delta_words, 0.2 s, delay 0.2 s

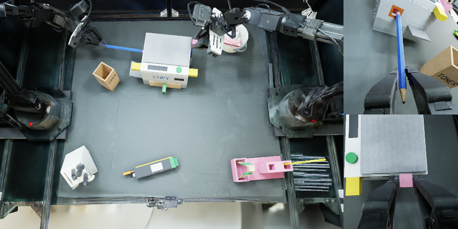R 82 748 449, -64 77 7, 11 0 99, 18. L -258 829 489, 85 41 -32, -11 -46 -88, 10. Camera 906, 0 97 25, 100 0 0

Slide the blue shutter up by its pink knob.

R up 29 away 1 tipaway 0 close 18 L left 1 up 1 away 1 tipaway 0 close 10
